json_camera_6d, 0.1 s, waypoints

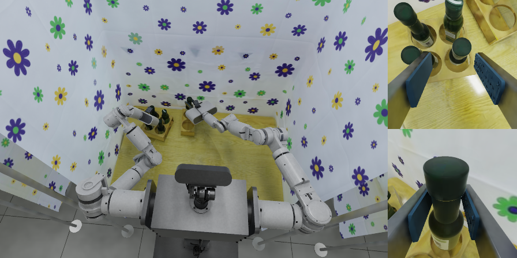R -28 -165 1389, -52 -51 69, 84 -47 28, 31. L -236 -55 1310, 23 9 97, 87 42 -24, 48. Camera 1298, 0 -51 -86
{"right": {"position": [-0.028, -0.165, 1.389], "rotation": [-0.182, -0.725, -0.665, 0.837, -0.469, 0.281], "gripper": 0.031}, "left": {"position": [-0.236, -0.055, 1.310], "rotation": [0.432, -0.902, -0.016, 0.873, 0.423, -0.244], "gripper": 0.048}}

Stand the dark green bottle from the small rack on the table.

{"right": {"position": [0.060, -0.139, 1.384], "rotation": [-0.080, -0.770, -0.633, 0.972, -0.201, 0.122], "gripper": 0.017}, "left": {"position": [-0.222, -0.050, 1.311], "rotation": [0.443, -0.896, -0.029, 0.865, 0.436, -0.247], "gripper": 0.055}}
